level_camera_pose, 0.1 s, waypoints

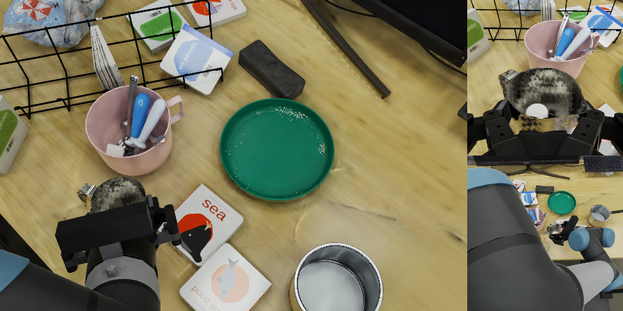R -147 602 225, -20 62 76, 97 0 26, 66. Camera 704, 0 89 46, 100 0 0
R463651306480562576597500526066

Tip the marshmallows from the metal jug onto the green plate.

R478650310485579559597500525051
